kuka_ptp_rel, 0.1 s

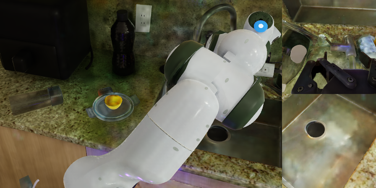R joints 12 47 31 -80 -17 158 -15, 525 -692 309, 48 -37 -79, 59 80 -1, 80. Camera -399 77 1032, 74 -27 -61, -34 -94 0

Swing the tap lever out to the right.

PTP_REL {A1 -0.13, A2 0.12, A3 0.19, A4 0.03, A5 -0.07, A6 0.19, A7 -0.03}
GRIP(89.4)
